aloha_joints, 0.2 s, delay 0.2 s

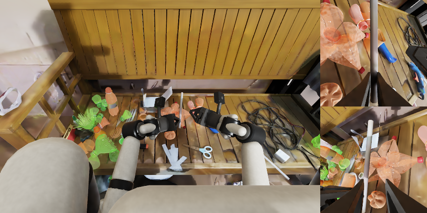R joints 25 2 3 -132 26 59 -17, 518 -82 149, 73 56 -40, 24 -75 -61, 28. L joints 18 7 -10 -121 29 57 -13, 505 -14 112, 55 -70 -46, -35 -69 63, 9. Torso joints 278. Base. Camera 65 61 657, 70 0 -72, 0 -100 0
[0.316, 0.114, -0.178, -2.104, 0.514, 0.989, -0.219, 0.10, 0.435, 0.030, 0.061, -2.310, 0.460, 1.037, -0.290, 0.31, 0.278, 0.000, 0.000, 0.000]

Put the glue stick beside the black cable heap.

[0.344, 0.083, -0.205, -2.088, 0.515, 0.952, -0.219, 0.02, 0.460, -0.031, 0.061, -2.304, 0.467, 1.012, -0.261, 0.32, 0.278, 0.000, 0.000, 0.000]
